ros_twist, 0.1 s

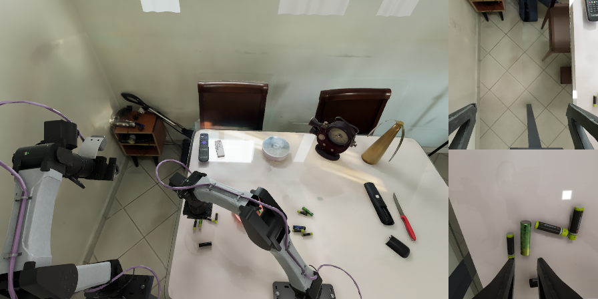R 239 58 59, 0 1 -100, -4 -100 -1, 21. L 277 356 305, 48 1 -88, -1 -100 -2, 90. Camera -109 -49 885, 64 2 -76, 4 -100 0

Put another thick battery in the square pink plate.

right_twist: {linear: {x: -0.001, y: -0.003, z: -0.053}, angular: {x: 0.02, y: 0.01, z: -0.04}}
right_gripper: {position: 0.021}
left_twist: {linear: {x: 0.000, y: 0.000, z: 0.000}, angular: {x: 0.00, y: 0.00, z: 0.00}}
left_gripper: {position: 0.090}
